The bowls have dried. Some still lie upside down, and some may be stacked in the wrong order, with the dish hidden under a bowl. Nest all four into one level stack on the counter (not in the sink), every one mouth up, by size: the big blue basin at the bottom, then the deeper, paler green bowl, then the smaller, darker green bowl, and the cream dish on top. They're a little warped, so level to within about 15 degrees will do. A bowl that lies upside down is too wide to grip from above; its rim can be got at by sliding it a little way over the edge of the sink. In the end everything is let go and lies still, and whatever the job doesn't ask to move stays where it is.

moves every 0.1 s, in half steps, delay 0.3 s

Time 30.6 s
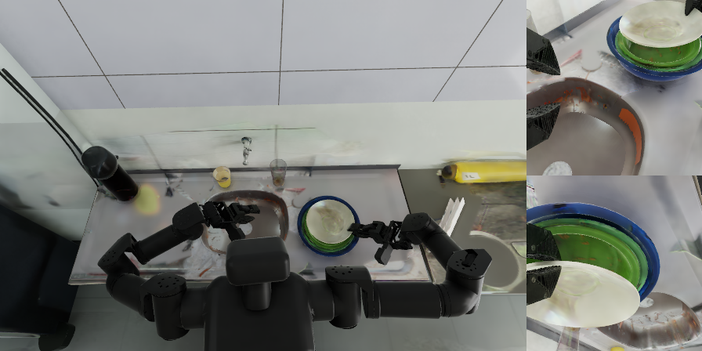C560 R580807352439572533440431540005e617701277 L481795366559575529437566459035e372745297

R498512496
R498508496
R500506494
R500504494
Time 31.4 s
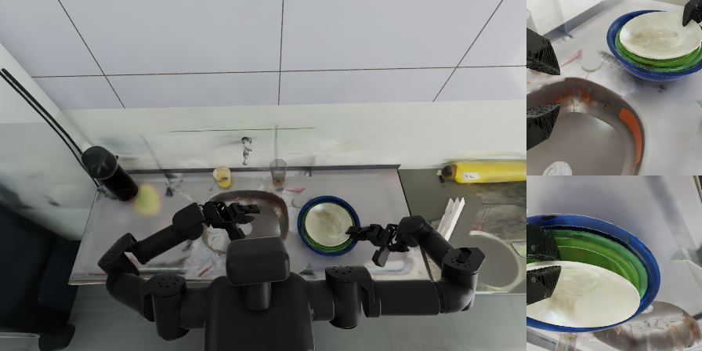C560 R580813352439572533440431541005e617704279 L481795366559575529437566459035e372745297

hold
R496498502500500500508
R496498502
R500498498500500500509
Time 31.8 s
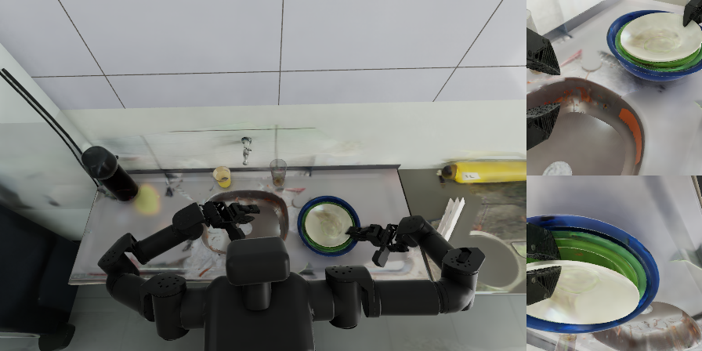C560 R580813351439572532440431541009e617704279 L481795366559575529437566459035e372745297

R506494494500500500509
R523488487500500500510
R535484480500500498506
R545458481500500498509
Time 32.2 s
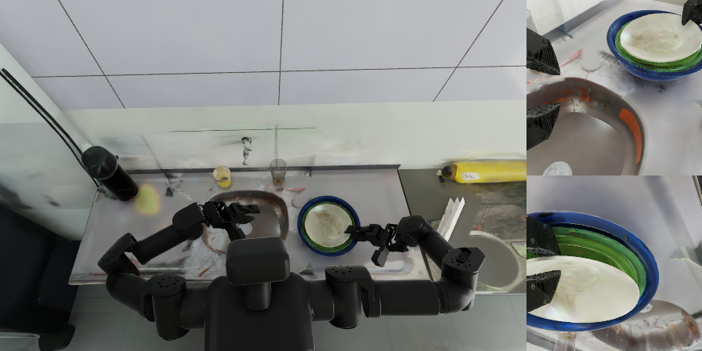C560 R579813351439572533441431541018e617704278 L481795366559575529437566459035e372745297

R547434479498500498507
R557412493500502498508
R558402500502502498505
R548426507
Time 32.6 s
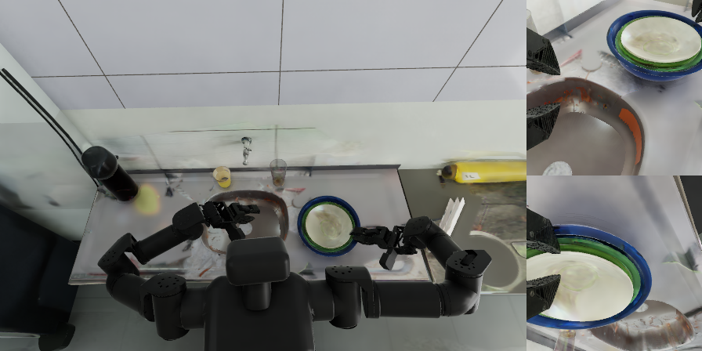C560 R585807347438572531440431541028e617700276 L481795366559575529437566459035e372745297

R538452508
R518478505
R508490504e498490504
Re498492506
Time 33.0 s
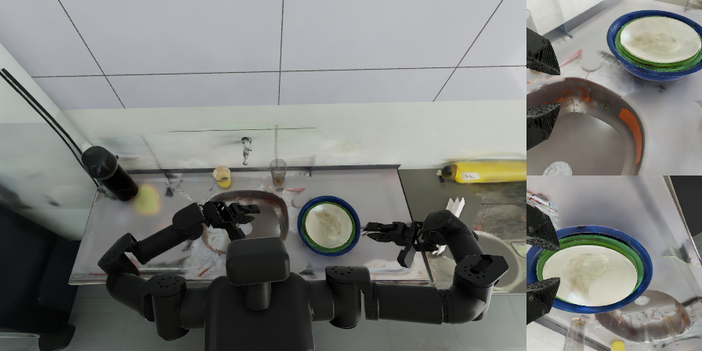C560 R594792346439572532440431541034e617693272 L481795366559575529437566459035e372745297

hold
hold
hold
hold
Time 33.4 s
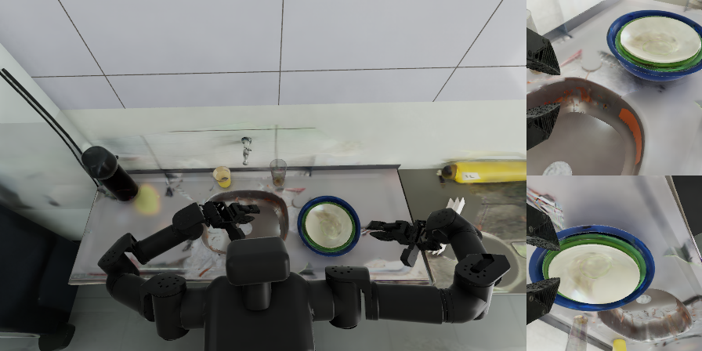C560 R596791346439572532440431541034e616692272 L481795366559575529437566459035e372745297

hold
hold
hold
hold
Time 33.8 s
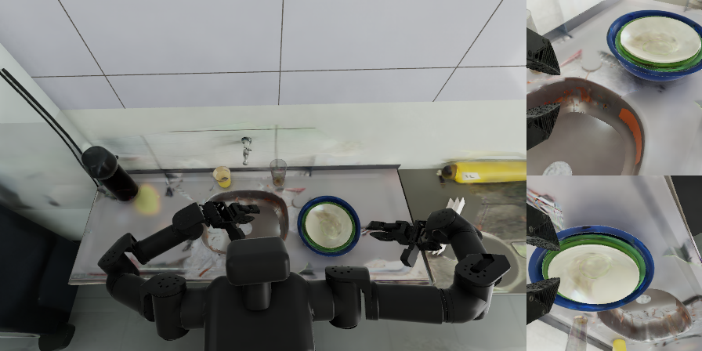C560 R596790346439572532440431541034e616692272 L481795366559575529437566459035e372745297

hold
hold
hold
hold
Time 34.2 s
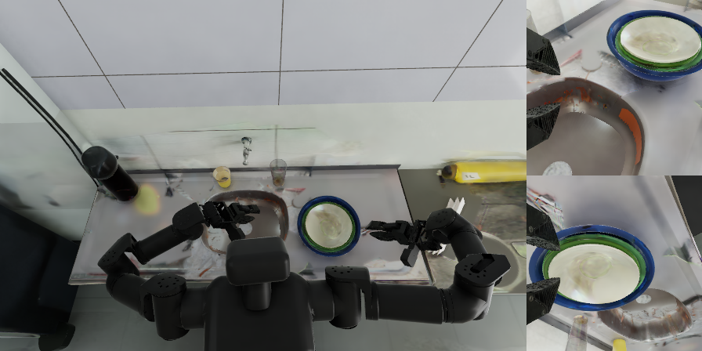C560 R596790346439572532440431541034e616692272 L481795366559575529437566459035e372745297

hold
hold
hold
hold
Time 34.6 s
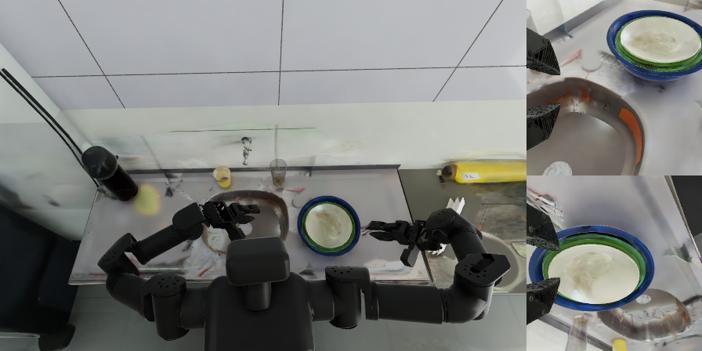C560 R596790346439572532440431541034e616692272 L481795366559575529437566459035e372745297

done
